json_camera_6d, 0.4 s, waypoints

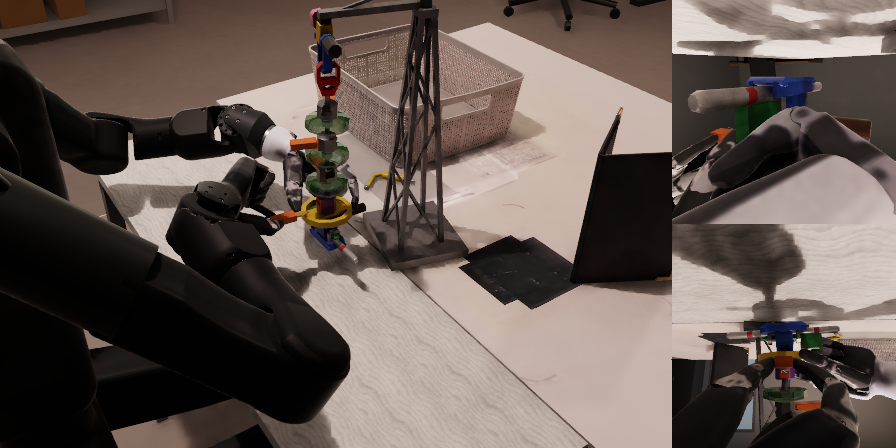R -83 -5 1026, 70 27 66, -48 -50 72, 15, tips 6 98 169, 9 138 178, -12 101 122, -23 102 121, -37 101 123. L -17 -26 1070, 2 65 -76, 100 -4 -1, 72, tips 29 91 164, 30 182 167, 30 111 106, 50 114 101, 65 118 97. Camera 683, -1 -82 -58
{"right": {"position": [-0.083, -0.005, 1.026], "rotation": [-0.530, 0.819, 0.221, -0.482, -0.505, 0.716], "gripper": 0.015, "thumb": [0.006, 0.098, 0.169], "index": [0.009, 0.138, 0.178], "middle": [-0.012, 0.101, 0.122], "ring": [-0.023, 0.102, 0.121], "little": [-0.037, 0.101, 0.123]}, "left": {"position": [-0.017, -0.026, 1.070], "rotation": [0.037, 0.760, 0.649, 0.999, -0.041, -0.009], "gripper": 0.072, "thumb": [0.029, 0.091, 0.164], "index": [0.030, 0.182, 0.167], "middle": [0.030, 0.111, 0.106], "ring": [0.050, 0.114, 0.101], "little": [0.065, 0.118, 0.097]}}

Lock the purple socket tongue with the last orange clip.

{"right": {"position": [-0.076, -0.013, 1.028], "rotation": [-0.511, 0.829, 0.229, -0.490, -0.500, 0.714], "gripper": 0.000, "thumb": [0.006, 0.097, 0.169], "index": [0.009, 0.138, 0.178], "middle": [-0.012, 0.101, 0.122], "ring": [-0.023, 0.102, 0.121], "little": [-0.037, 0.101, 0.123]}, "left": {"position": [-0.017, -0.026, 1.070], "rotation": [0.038, 0.760, 0.648, 0.999, -0.041, -0.009], "gripper": 0.056, "thumb": [0.029, 0.090, 0.164], "index": [0.030, 0.181, 0.167], "middle": [0.030, 0.111, 0.106], "ring": [0.050, 0.114, 0.101], "little": [0.065, 0.118, 0.097]}}
